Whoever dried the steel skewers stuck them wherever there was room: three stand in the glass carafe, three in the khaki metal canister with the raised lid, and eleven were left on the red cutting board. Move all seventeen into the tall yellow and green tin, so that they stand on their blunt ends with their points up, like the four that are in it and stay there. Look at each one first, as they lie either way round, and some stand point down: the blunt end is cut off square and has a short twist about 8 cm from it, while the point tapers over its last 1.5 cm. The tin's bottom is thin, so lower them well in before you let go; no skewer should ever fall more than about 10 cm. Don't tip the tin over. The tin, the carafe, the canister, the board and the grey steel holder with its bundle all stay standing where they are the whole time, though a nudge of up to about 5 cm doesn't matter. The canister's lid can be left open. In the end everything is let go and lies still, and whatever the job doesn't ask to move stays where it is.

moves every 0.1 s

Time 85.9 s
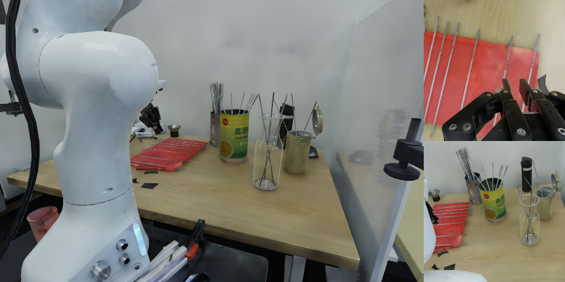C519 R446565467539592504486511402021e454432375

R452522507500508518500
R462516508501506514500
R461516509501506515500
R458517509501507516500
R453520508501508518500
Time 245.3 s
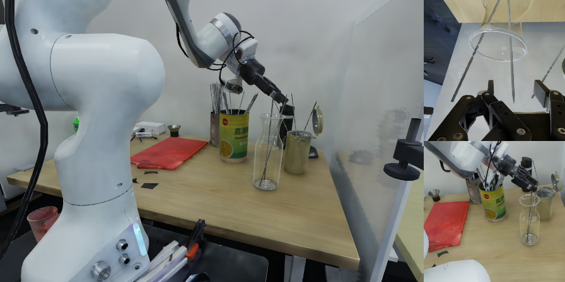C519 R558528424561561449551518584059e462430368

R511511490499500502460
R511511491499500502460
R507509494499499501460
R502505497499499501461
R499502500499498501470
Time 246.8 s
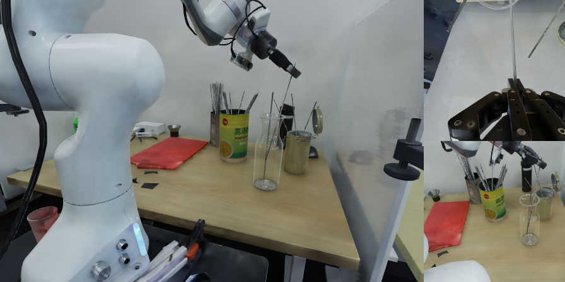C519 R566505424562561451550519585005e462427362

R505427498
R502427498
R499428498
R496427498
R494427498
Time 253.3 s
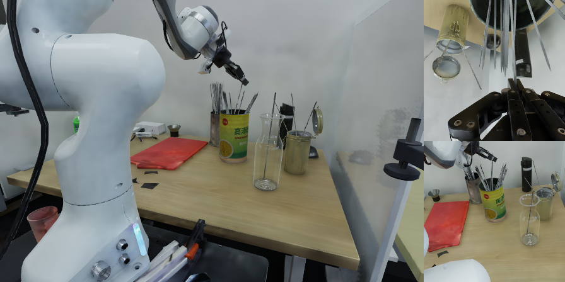C519 R537518487571570512481503598005e459431372

R492511499501496499496
R491511499501496499496
R492511498500496499496
R492509498500496499496
R493506498500496499496
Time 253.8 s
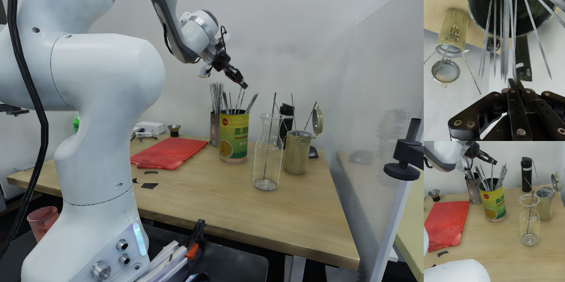C519 R536521487571570512480503598005e459432373

R493503499501496499496
R493502499501497499496
R493502499501497499496
R493502498500497499496
R494501498500497499496
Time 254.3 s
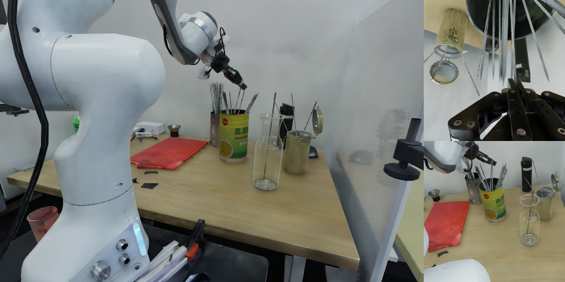C519 R535522487571569514479503598005e458432373

R497499497
R499497496
R500497496
R500497497
R500498498
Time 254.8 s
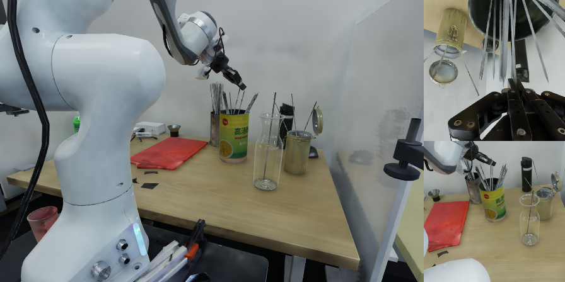C519 R534522487571569515477502597005e458431372

hold
hold
hold
hold
R500500501500500500540
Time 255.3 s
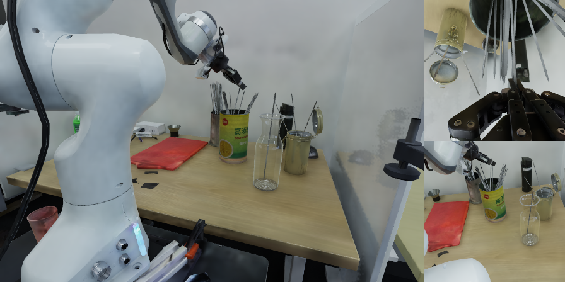C519 R534522486571569515477502597006e458431371

R500500501500500500540
R489492498500500500540
R478485496500501499540
R463473483501504497536
R453463470501508495527
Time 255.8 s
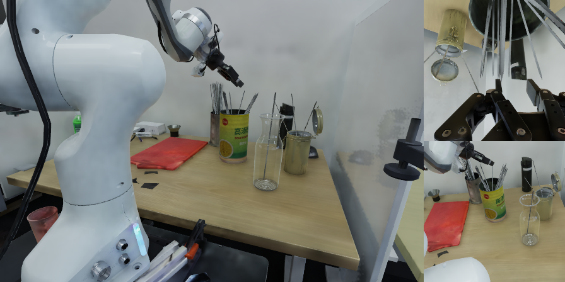C519 R529518486572568515478502598045e457429369

R468470457501509495519
R487480450502508495510
R507491445502507496500
R513498454501506497500
R519504458501506497500
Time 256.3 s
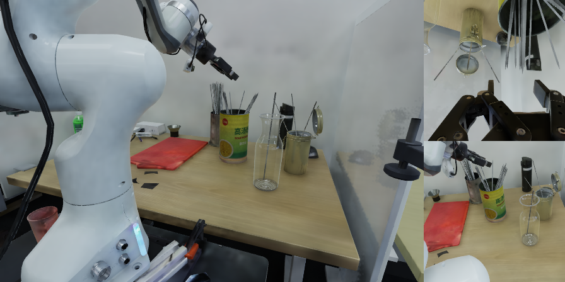C519 R524512471577563510486501599060e455425356

R524508461501507497500
R529512460501508496500
R525510468501506497500
R527513473501506497500
R529516478502506496500
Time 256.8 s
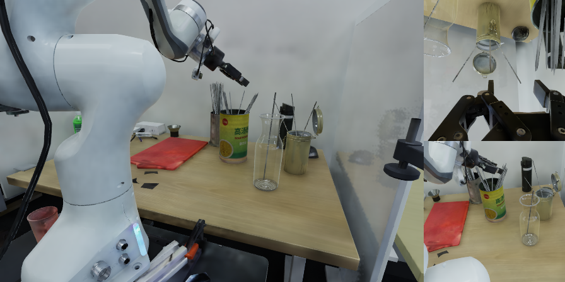C519 R533517459580560505493501600060e457424352

R534521481502506496500
R529519487502505497500
R532523492502505498500
R535526497502505497500
R539529499502505497500
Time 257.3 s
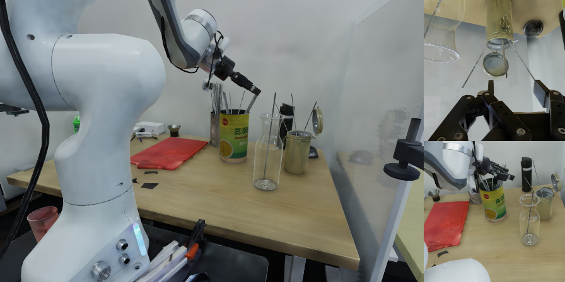C519 R544524453582557501499500600060e459425356

R535525501501504497500
R534522505501504497500
R531516509501503498500
R529513510502502498500
R528511510
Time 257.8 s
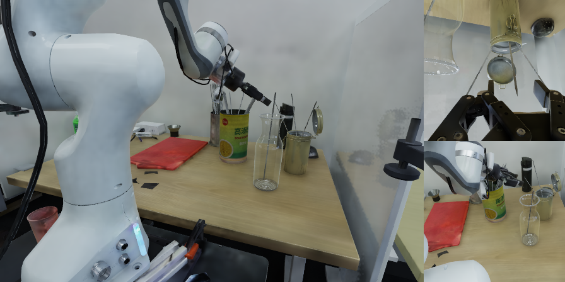C519 R552532451583555498502499600060e461428363

R525509509
R522507509
R520506509501502498500
R518506509
R518506509
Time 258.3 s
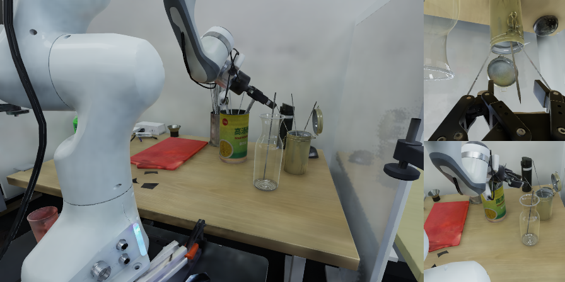C519 R557535451584555498504499600060e462429367

R518506509
R517505509
R514503509
R512501508
R510500508
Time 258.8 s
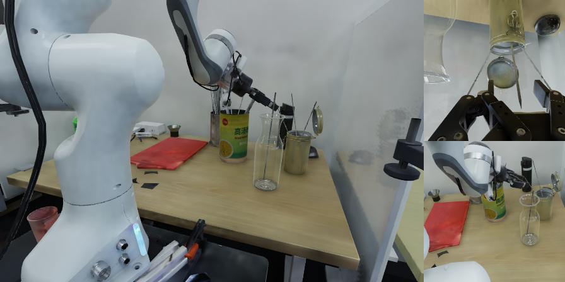C519 R559536451584554497504499600060e462430369

R510500508
R510500508
R508501507
R506501505
R502501503
